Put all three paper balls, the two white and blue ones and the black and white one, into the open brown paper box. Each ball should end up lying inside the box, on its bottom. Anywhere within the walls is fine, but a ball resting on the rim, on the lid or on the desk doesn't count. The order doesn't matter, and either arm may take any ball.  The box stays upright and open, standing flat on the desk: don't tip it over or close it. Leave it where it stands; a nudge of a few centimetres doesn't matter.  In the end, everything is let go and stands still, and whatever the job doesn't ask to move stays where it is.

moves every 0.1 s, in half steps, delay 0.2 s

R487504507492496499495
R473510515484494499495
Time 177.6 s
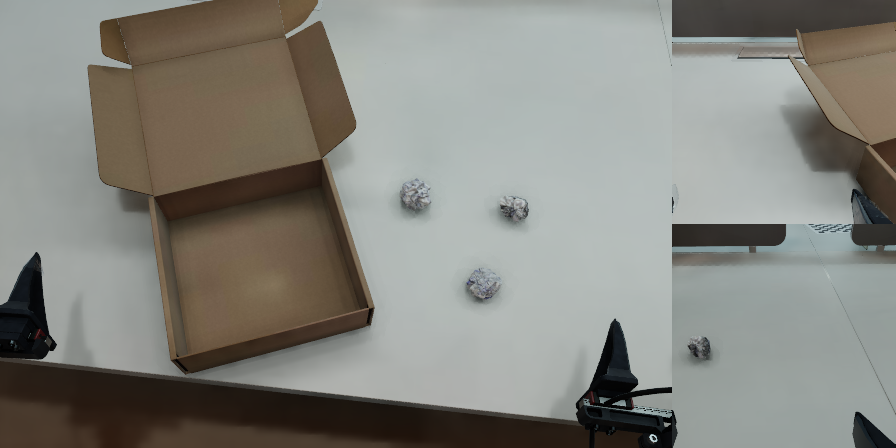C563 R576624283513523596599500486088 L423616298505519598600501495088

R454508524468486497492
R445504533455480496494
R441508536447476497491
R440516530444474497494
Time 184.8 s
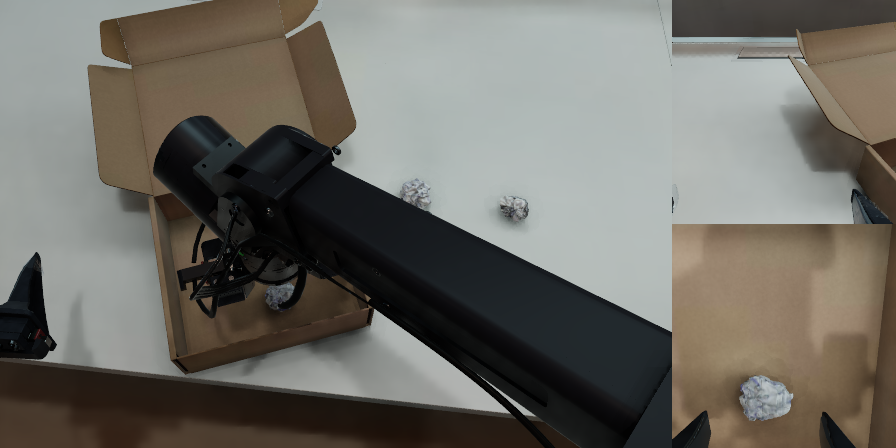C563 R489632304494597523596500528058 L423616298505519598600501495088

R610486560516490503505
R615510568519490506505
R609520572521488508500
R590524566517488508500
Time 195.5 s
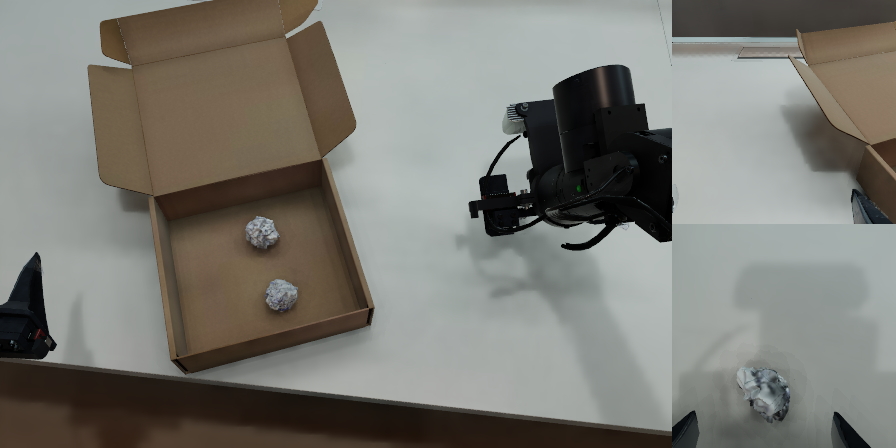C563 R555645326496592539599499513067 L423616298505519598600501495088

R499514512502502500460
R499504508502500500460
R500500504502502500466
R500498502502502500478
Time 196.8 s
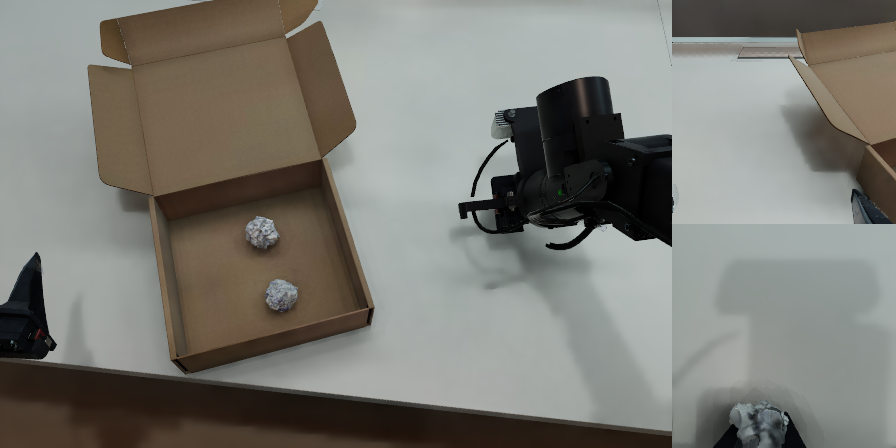C563 R555649328495592540599499513018 L423616298505519598600501495088

R451450487500494500490
R424432481500490500490
R399428471496484498490
R388436466494480497490
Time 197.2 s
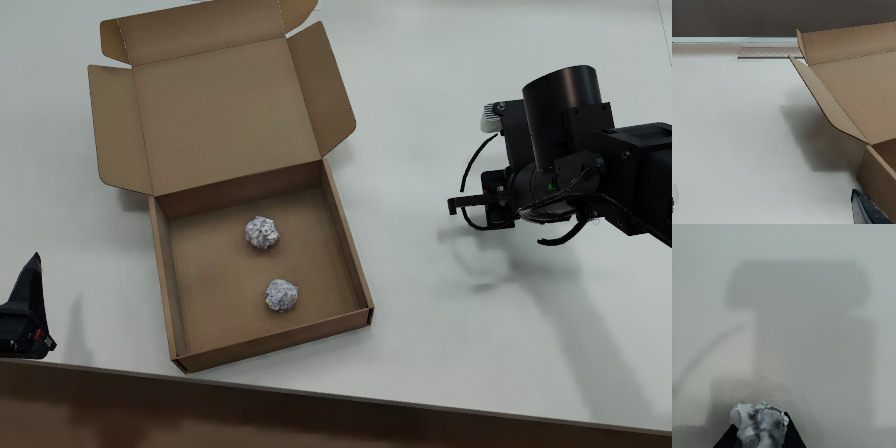C563 R546641327494592539599499516018 L423616298505519598600501495088

R382450461492478497490
R380460459490476497490
R378480457489476495490
R376490457489474493490
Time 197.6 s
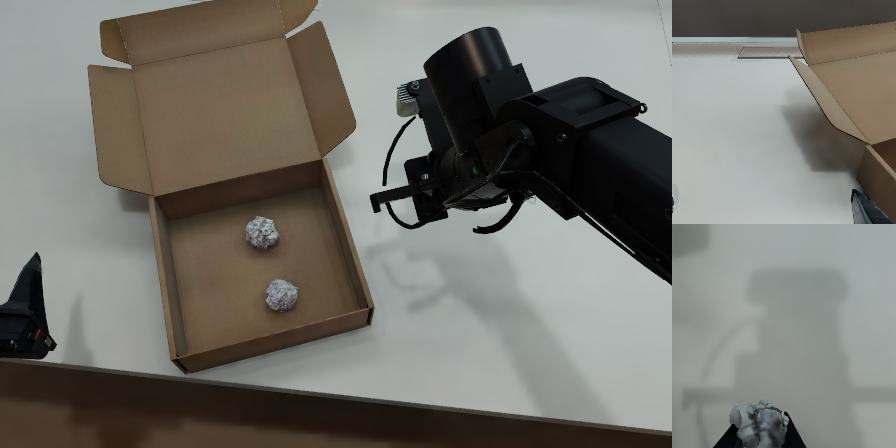C563 R526630322489593536596499529018 L423616298505519598600501495088

R374506458489476495490
R376518459491476495490
R386538462493480495490
R392548466494484497490
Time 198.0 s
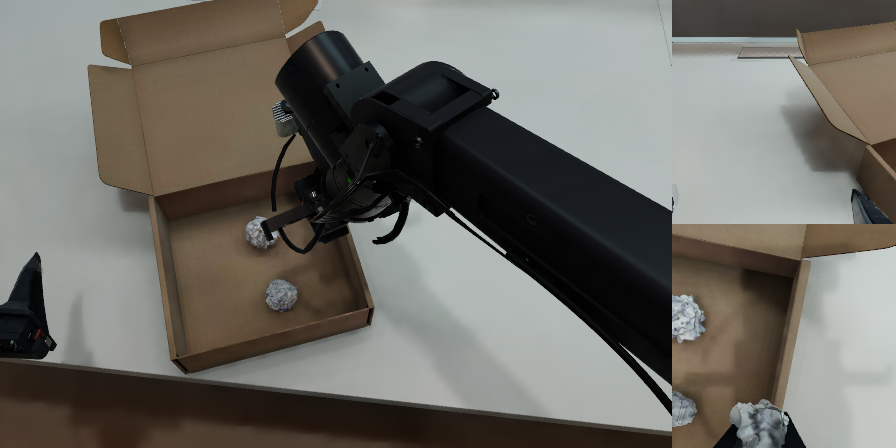C563 R497629314485595528588500548018 L423616298505519598600501495088

R415558474496492496490
R434560480
R457554492
R470548499
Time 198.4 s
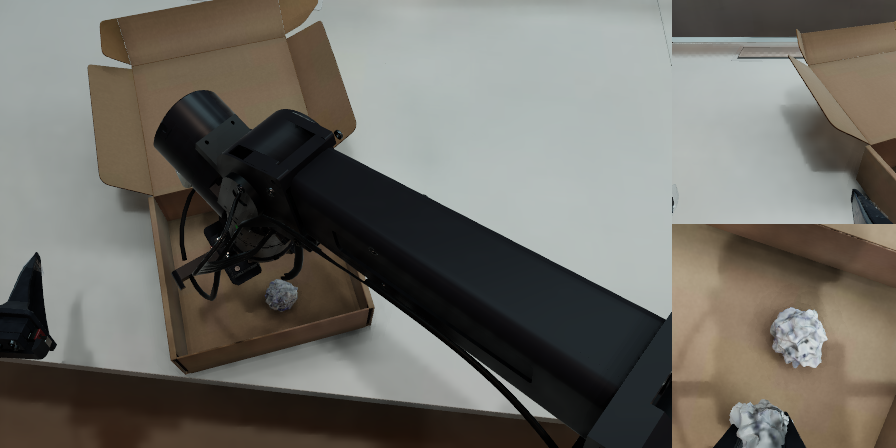C563 R479640307486596523584499555018 L423616298505519598600501495088

R486534503504502502539
R494528501502502500539
R498514500502500500530
R498506500502500500511
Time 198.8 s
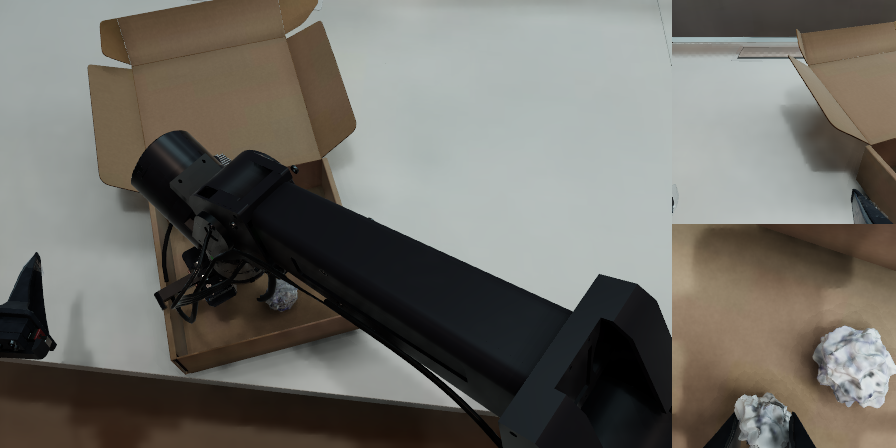C563 R476646307485596524584499554035 L423616298505519598600501495088

hold
hold
hold
hold
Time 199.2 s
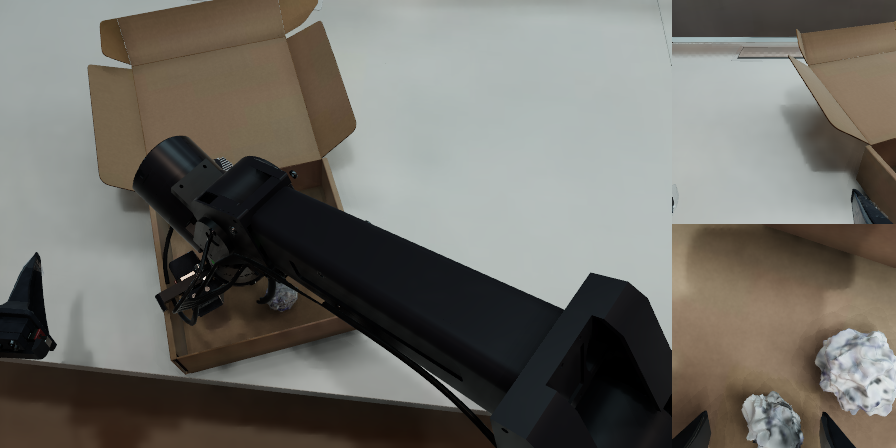C563 R476647307485596524584499554056 L423616298505519598600501495088

R505490493
R513476487
R534440475507494505508
R551410463513488511508
R561390462522478518513
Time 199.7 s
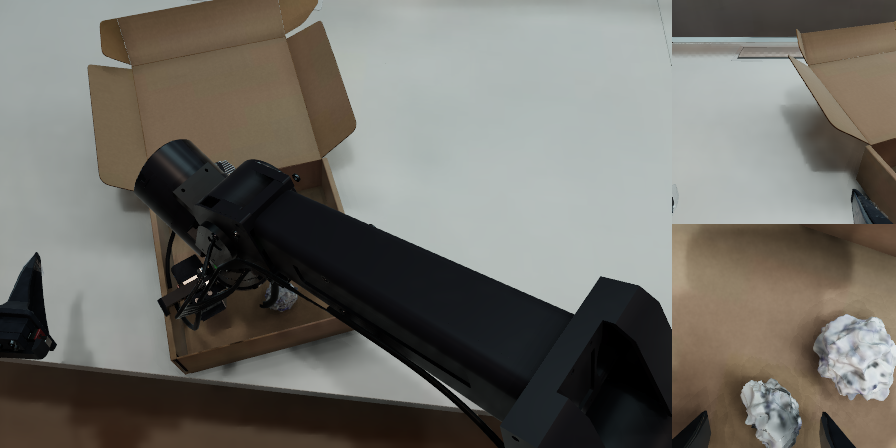C563 R479644304486596525584499554059 L423616298505519598600501495088

R563388464528472523510
R557402467526472522513
R546414474522476518509
R528444481513484511513
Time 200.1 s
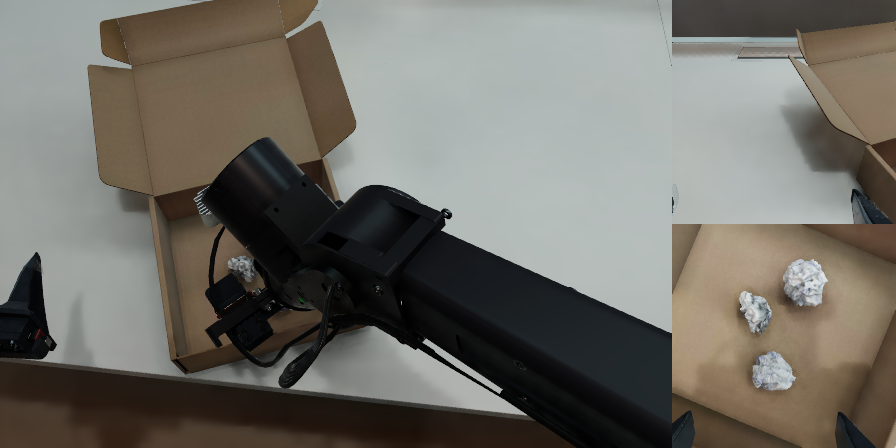C563 R492624296470588536576500565075 L423616298505519598600501495088

R517466486509490505509
R507488491502494502505
R502494496
hold
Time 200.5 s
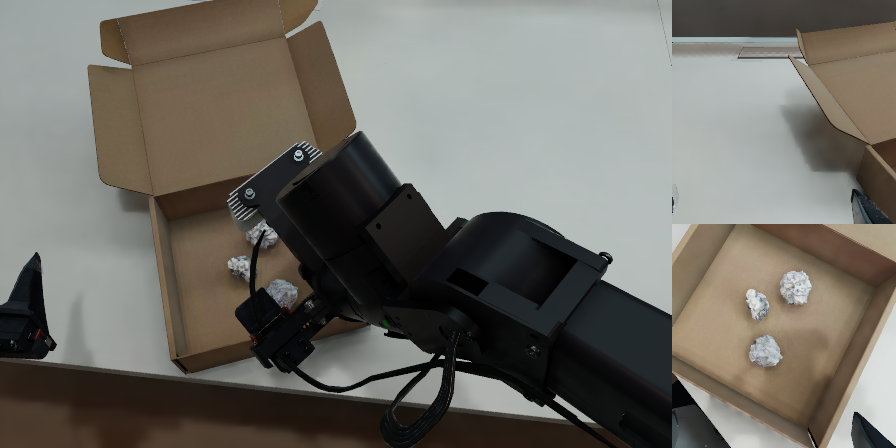C563 R496616294464584540572499569087 L423616298505519598600501495088

hold
hold
hold
hold
hold
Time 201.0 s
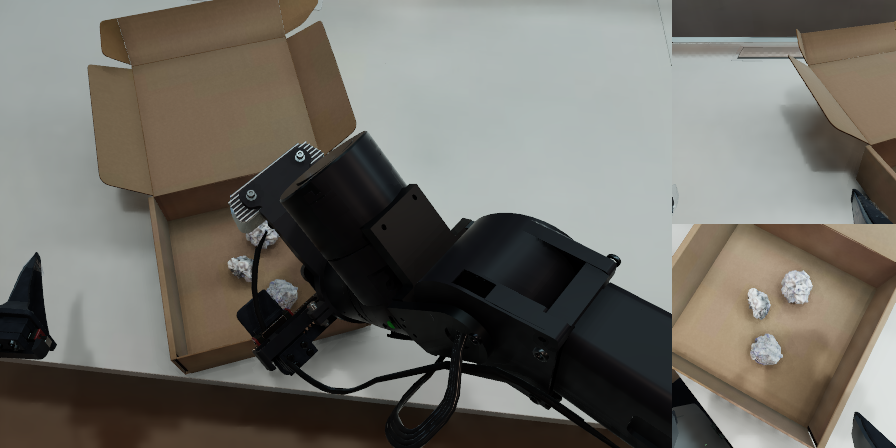C563 R496616293463585539572499570087 L423616298505519598600501495088

hold
hold
hold
hold
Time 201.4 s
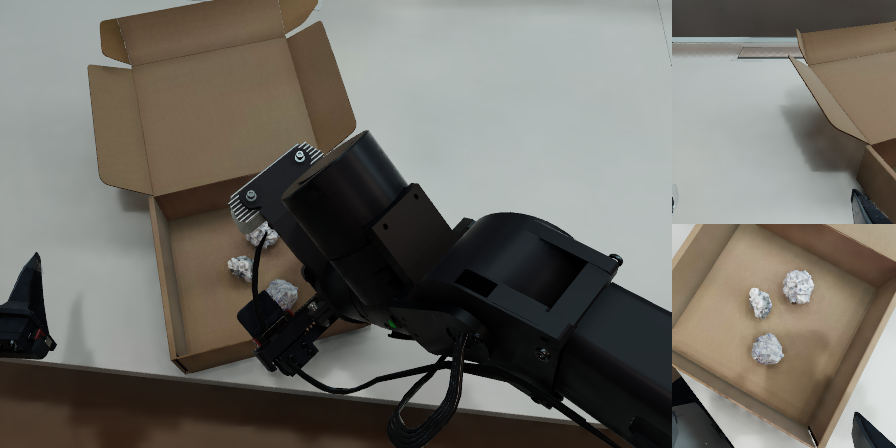C563 R496616293463585539571499570087 L423616298505519598600501495088

hold
hold
hold
hold
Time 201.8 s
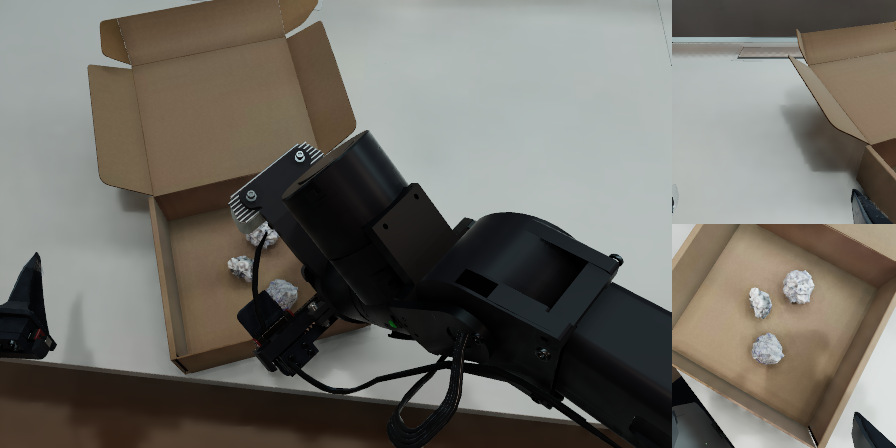C563 R496616293463585539571499570087 L423616298505519598600501495088

done
